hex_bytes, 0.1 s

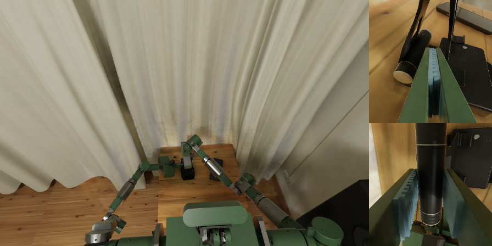R -24 1163 649, -4 95 30, 14 30 -94, 22. L -59 1246 645, 87 42 27, 37 -18 -91, 0. Camera 1293, -2 77 64, 100 3 0

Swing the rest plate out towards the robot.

8008008007FE806809FFF7F28457F18007FE72BFFF
